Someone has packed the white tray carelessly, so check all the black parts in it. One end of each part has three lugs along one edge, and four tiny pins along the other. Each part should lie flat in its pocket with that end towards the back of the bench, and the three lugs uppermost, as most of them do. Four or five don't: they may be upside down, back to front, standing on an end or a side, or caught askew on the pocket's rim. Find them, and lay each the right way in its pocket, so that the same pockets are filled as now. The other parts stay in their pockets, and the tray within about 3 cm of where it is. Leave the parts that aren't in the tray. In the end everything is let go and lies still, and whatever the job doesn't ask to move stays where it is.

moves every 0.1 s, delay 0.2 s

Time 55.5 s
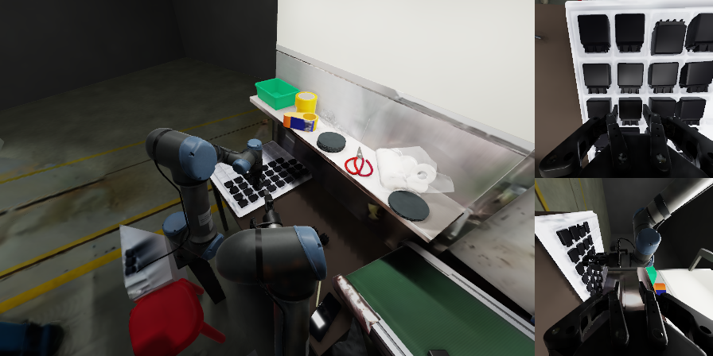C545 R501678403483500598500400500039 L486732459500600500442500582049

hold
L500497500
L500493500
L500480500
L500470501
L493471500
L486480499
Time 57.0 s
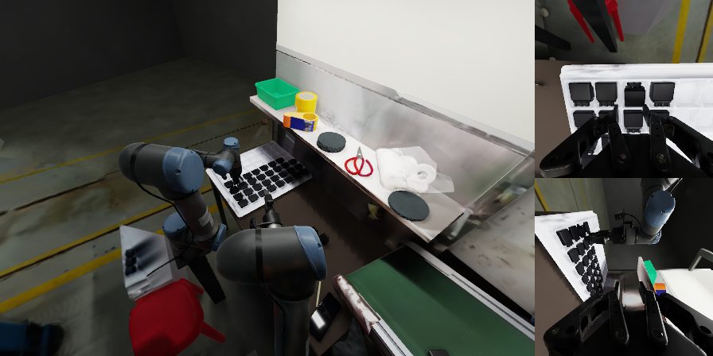C545 R501678403483500598500400500039 L457726454500600499442500582048

hold
hold
hold
hold
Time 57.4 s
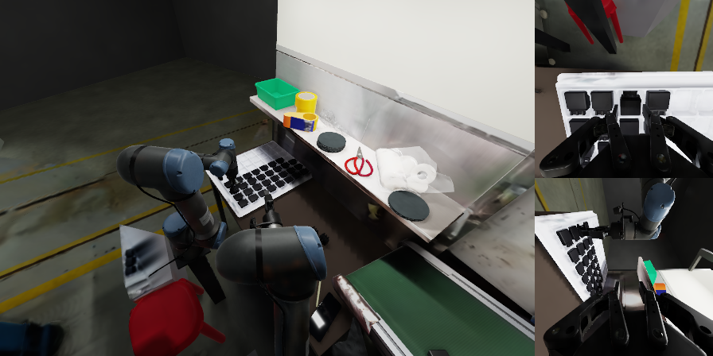C545 R501678403483500598500400500039 L453727454500600499442500582048

L500501501501500500507
L500502501501499500507
L500507500500499500506
L500511500
L500512500
L500509500
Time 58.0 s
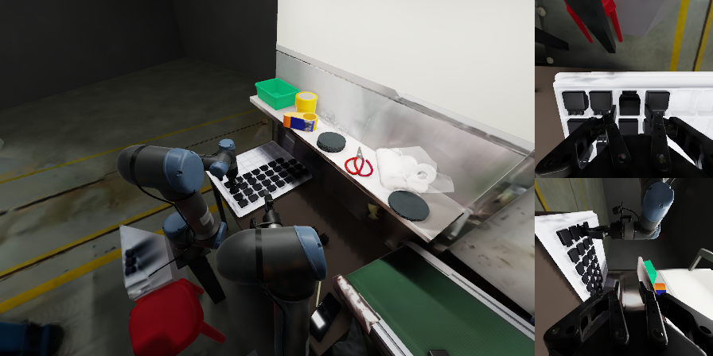C545 R501678403483500598500400500039 L453728454500600500442500581055

L500505499
L500503499
L500501500500500500460
L500501500500500500460
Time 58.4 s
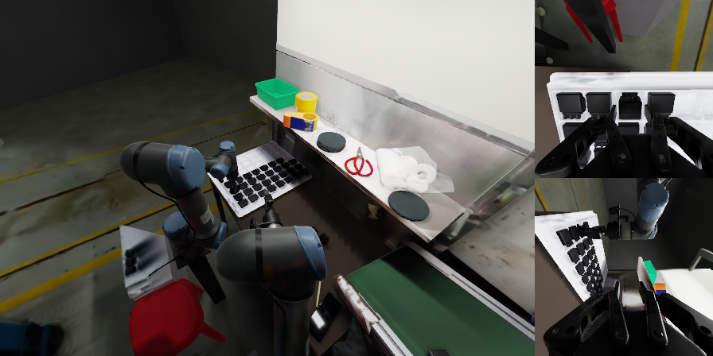C545 R501678403483500598500400500039 L453731454500600500442500581055

L500501500500500500460
L500501499500500500460
L500500499500500500460
L500500499500500500460
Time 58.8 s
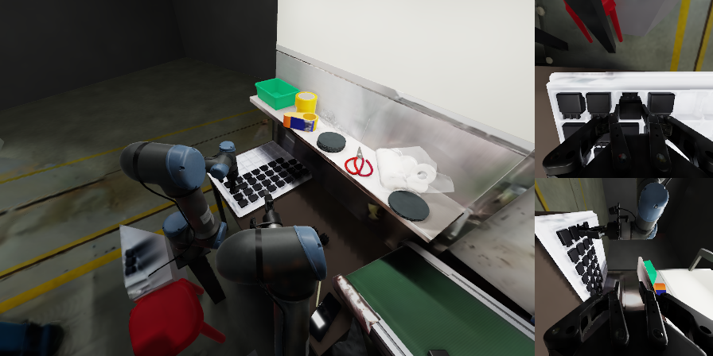C545 R501678403483500598500400500039 L453731454500600500442500581043

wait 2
L500496499
L500492499
L500483500
L501477502
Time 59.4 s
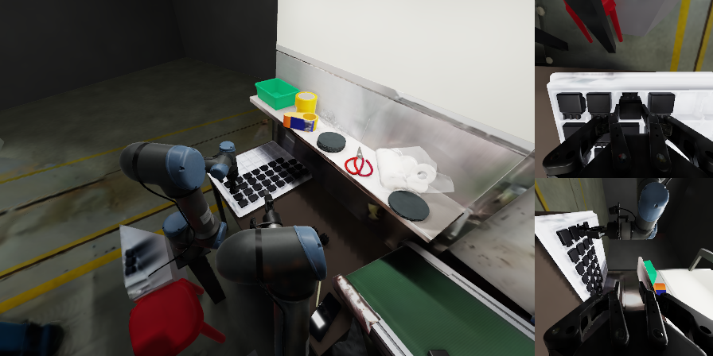C545 R501678403483500598500400500039 L453730454500600500442500581043

L502479500500496500490
L504486498500492500490
L510487493500476500490
L515484490500462500490
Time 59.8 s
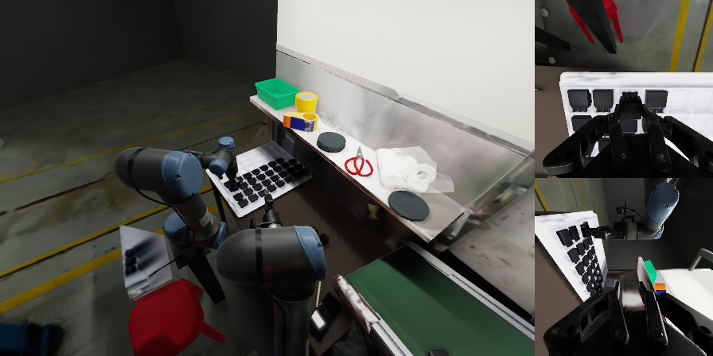C545 R501678403483500598500400500039 L453724454499600500440500580043

L520479485500446500490
L522477482500441500490
L524475481500437500490
L525475481500437500490
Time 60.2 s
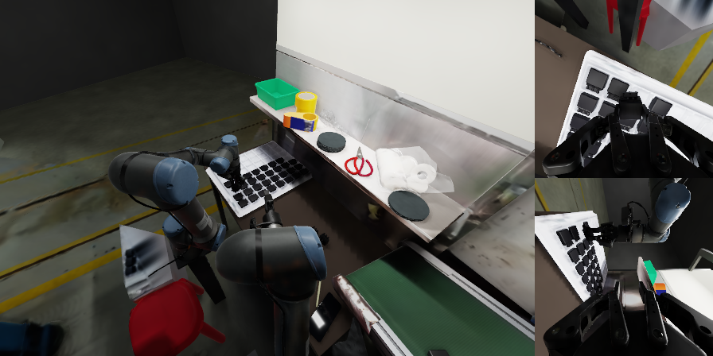C545 R501678403483500598500400500039 L458719449499600499409500541043

L524475481500437500490
L524475481500437501490
L524475481499437501490
L524475481499437501490
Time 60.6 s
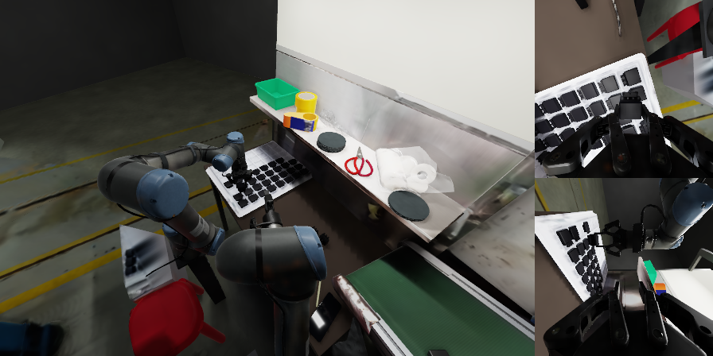C545 R501678403483500598500400500039 L467710442500600498407499463043

L524475481500437501490
L524475481500437501490
L524475481500437501490
L524475481499437501490
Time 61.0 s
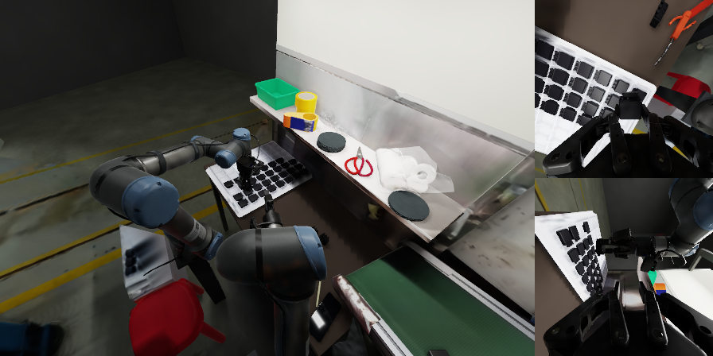C545 R501678403483500598500400500039 L475702435500600497462497408043

L524475481499437502490
L524475481499437502490
L524476481499437502490
L524476481500437502490
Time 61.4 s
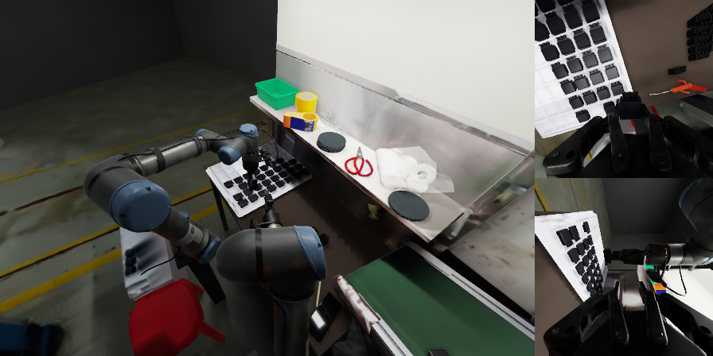C545 R501678403483500598500400500039 L484693429500600496540497408043

L524476481499438502490
L524476480499438502490
L521479483499446502490
L518482485500453502490
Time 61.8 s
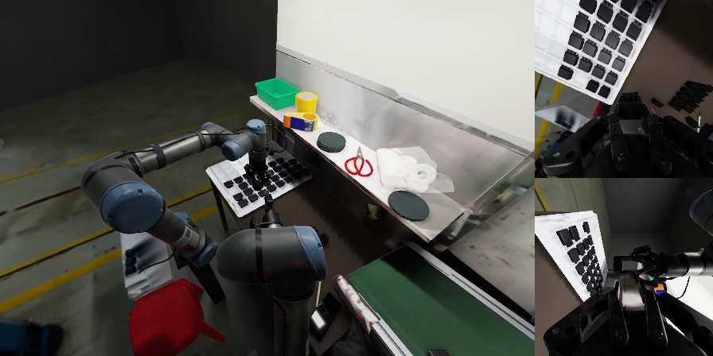C545 R501678403483500598500400500039 L492684422501600496593498464043

L511489492500472501490
L506494496500485501490
L502498499499497500490
L501499499
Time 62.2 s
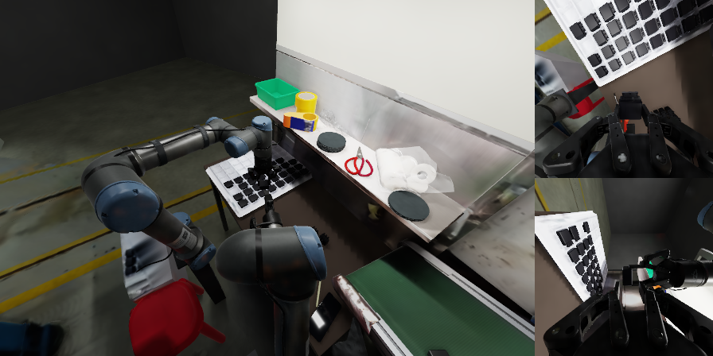C545 R501678403483500598500400500039 L498679417501600496599500515043

hold
hold
hold
R499500501
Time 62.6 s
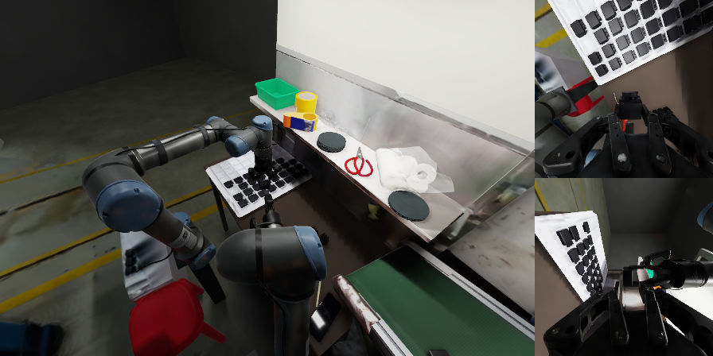C545 R501678403483500598500400500039 L498679417501600495598500517043

R498501503
R497501510
R497501516
R496501522
R495502525
R495502523
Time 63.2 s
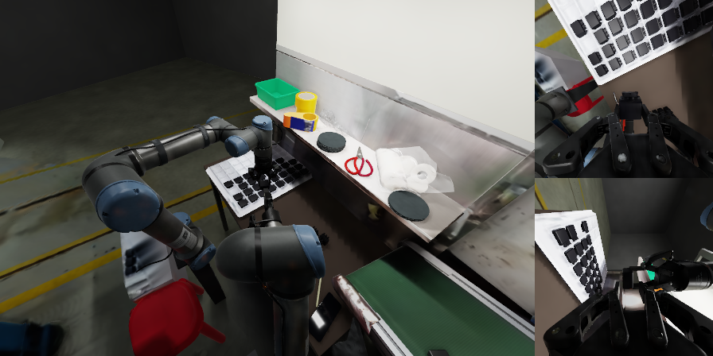C545 R500678407483500598500400500039 L498678417501600495598500517043

R496502520
R498502512
R499502507
R500502502500500500460
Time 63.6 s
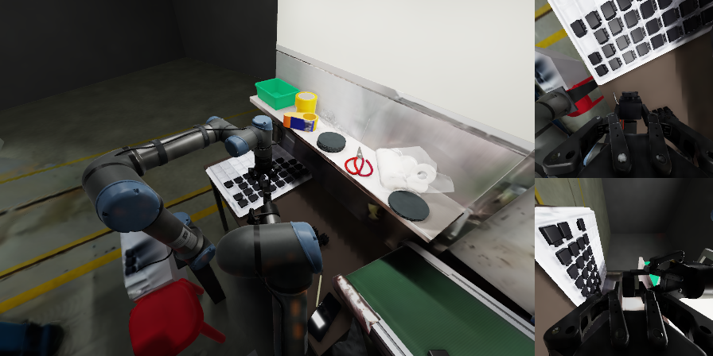C545 R499678415483500598500400500039 L498678417501600495598500517043

R500501501500500500460
R500501500500500500461
R500501500500500500475
R500501500500500500475
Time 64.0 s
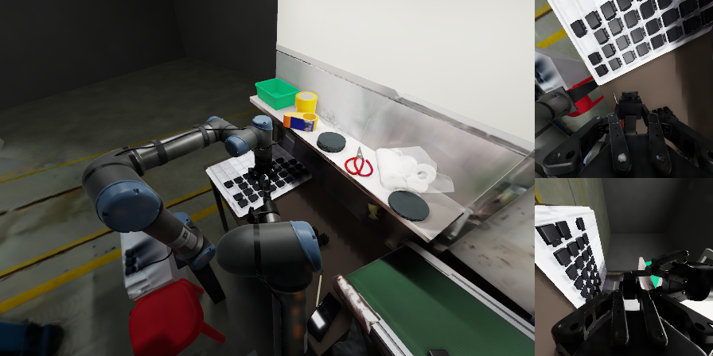C545 R498678416483500598500400500025 L498678417501600495598500517043

R500500500500500500475
R500500500 L500500500500500500530
L500500500500500500530
L500500500501500500530
R500500500499500501490 L500500500501500500520
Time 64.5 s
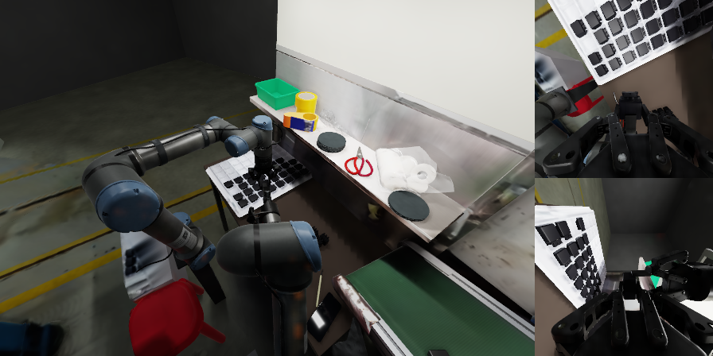C545 R498678416483499598500400499025 L498678417501600495598500517048

R500500500498500511490 L500500500501500500507
R500500500497500520490
R500500500494500538490
R499500500492500549490
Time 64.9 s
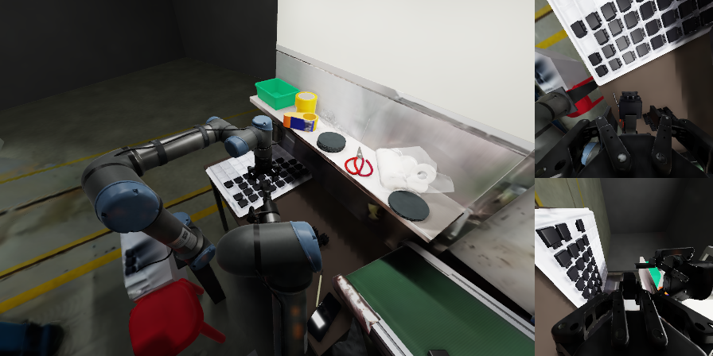C545 R498678416483500598507400501025 L498678417501600496598500517073

R499500500490499560490 L500501500
R500499500490500561490 L500501500501500501500
R500499500490500562490
R500500500490500562490 L500501500502500500500
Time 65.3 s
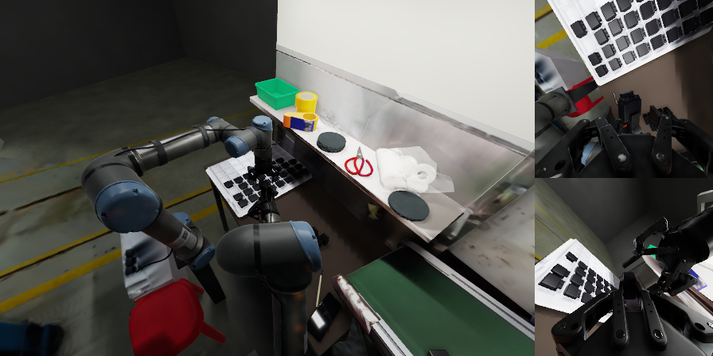C545 R498679416483500598564424511025 L498678417501600496598500517073

R499499500490500563490
R499500500490500562490
R500500500489500562490 L500500500501500501500
R500499500490500562490 L500501500
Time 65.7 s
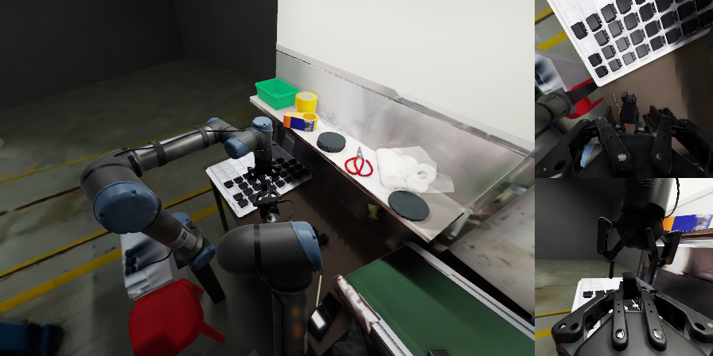C545 R498679416483500599598493517025 L498679417501600498598500517073

R500499500490499562490
R500499500490500562490 L500501501502500500500
R500500500490500561490
R500501500490500560490 L500501500
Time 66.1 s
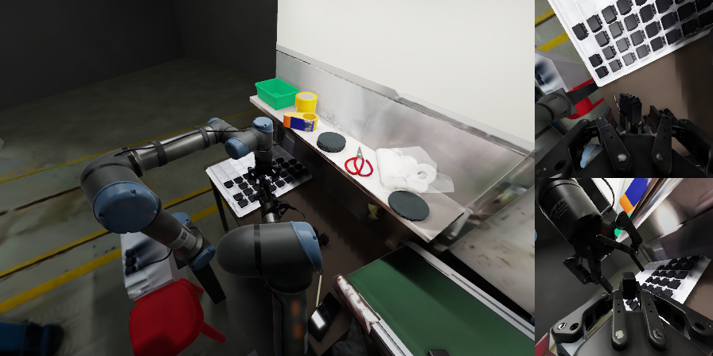C545 R498678416483500599573567513025 L498679417500600499598500517073

R500500500492500549490
R500501500494500539490
R500500500497500520490 L500501500501500500486
R500500500499500510490 L500500500501500500486
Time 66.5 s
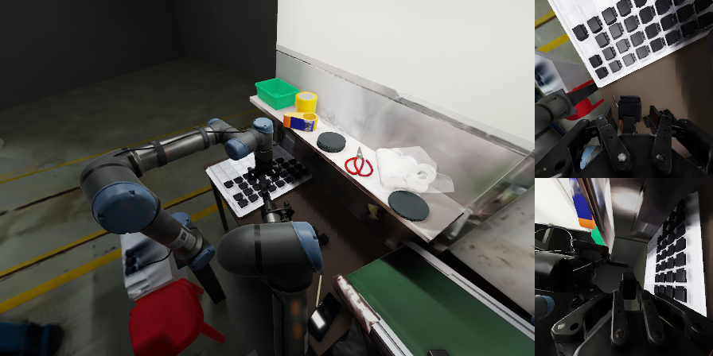C545 R498679416483500599513599502025 L498679417500600500598500517073

L500500500501500500488
hold
hold
hold
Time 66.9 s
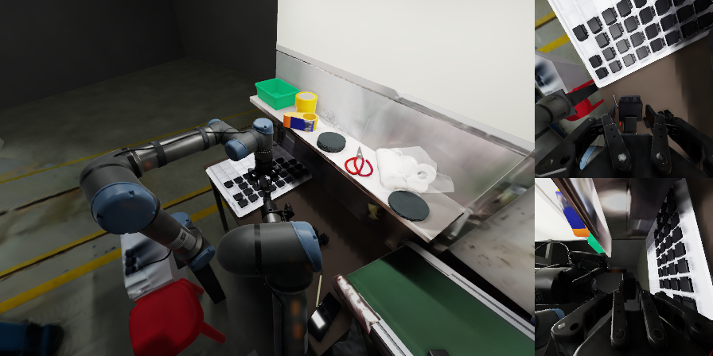C545 R498678416483500599499600500025 L498679417500600500598500517059

L500500500500501500500
L500500499500503500500
L500501499500503500460
L500501499500502500460
L500501500500500500460
L500501499500500500460
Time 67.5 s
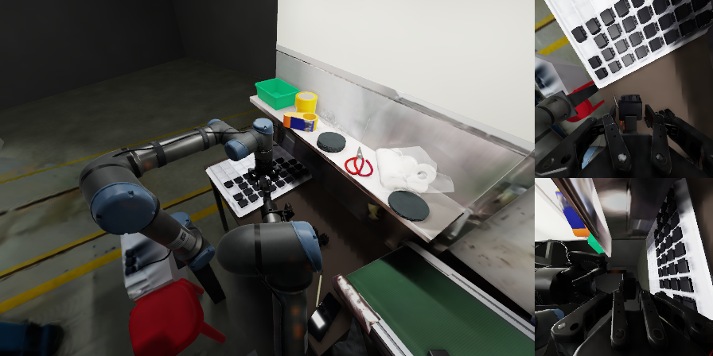C545 R498679416483500599499600500025 L498679417500600501599500515050

L500501499500500500460
L500501499500500500460
L500500499
hold
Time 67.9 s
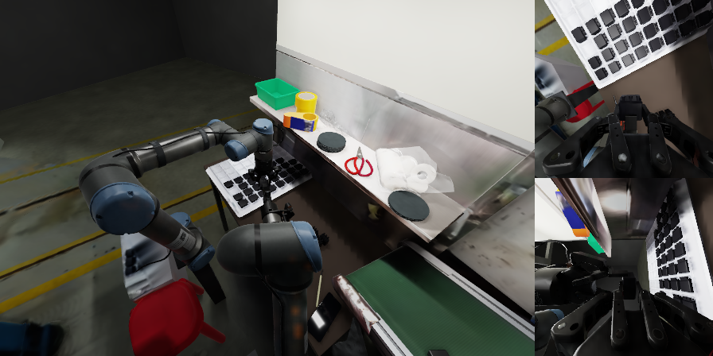C545 R498679416483500599499600500025 L498679417500600501599500515044

R499499500500500500514
R500499500500500500514
R501500493500500500514
R502500487500500500509
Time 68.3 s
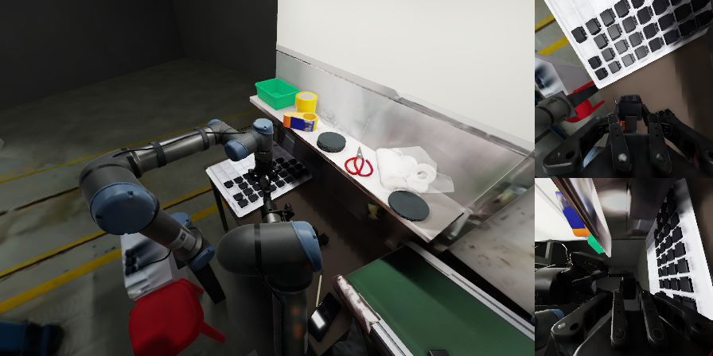C545 R498679416483500599499600500028 L498679417500600501599500515044

R504499475 L499501501499501500490
R506499468 L498502502
R506499471 L488512510500508500490
R504499480 L479521516500514500490
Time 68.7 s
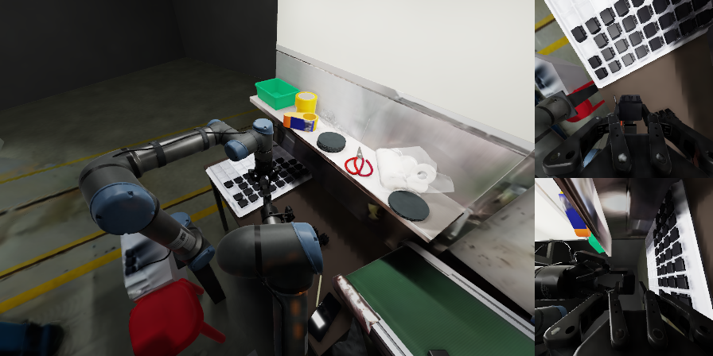C545 R499679410483500598499600500039 L498679417500600500599500514044

R502499492 L465533527500523500490
R501499496 L459539532500527500490
L454545536500531500490
L453545536500532500490
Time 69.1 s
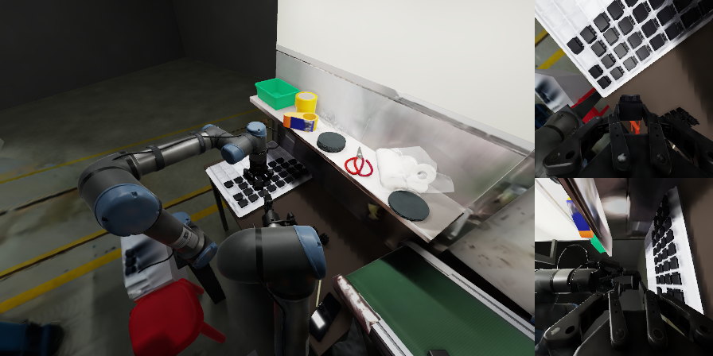C545 R500679403483500598499600500039 L490688423500600500600500495044

L453545537500532500490
L453545537500531500490
L453545536500531500490
L452546536500531500490
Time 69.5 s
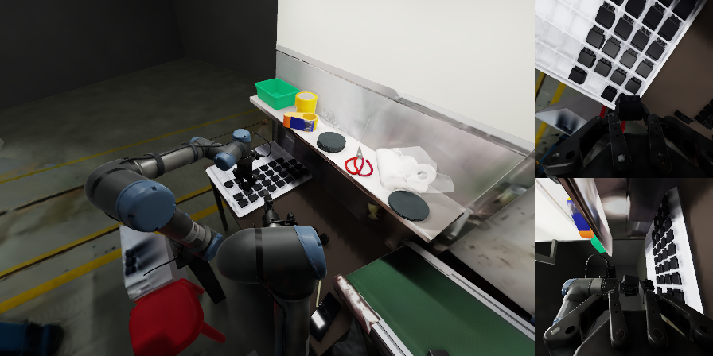C545 R500678403483500598499600500039 L473704436500600500590500456044

L457542532500528500490
L461538530500526500490
L475525519500517500490
L484515512500510500490
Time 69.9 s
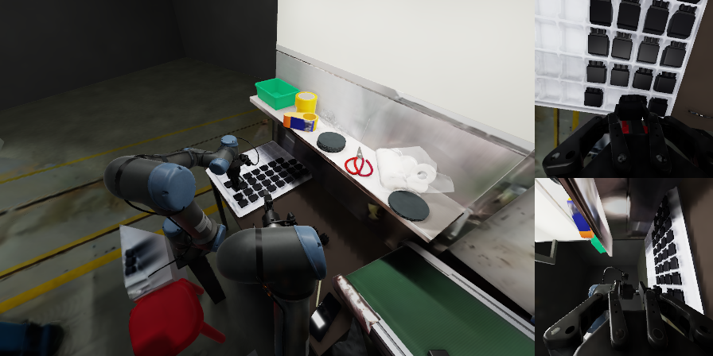C545 R500678403483500599499600500039 L456719448500600500567500426044

L495506503
L497503501
hold
hold
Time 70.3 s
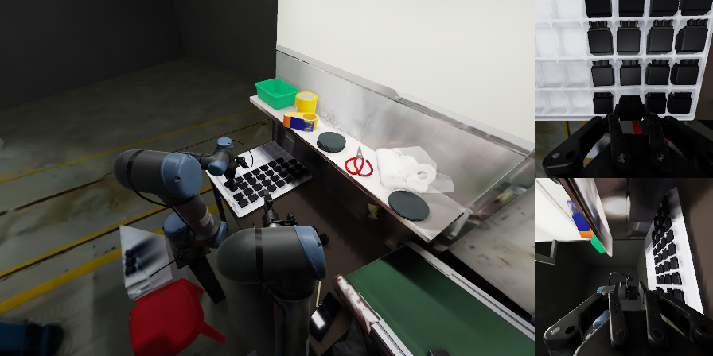C545 R500678403483500599499600500039 L451724452501600501558500418044

hold
L500501500
L499502500
L499507500
L499510500
L500514500
L500514500
L500513500
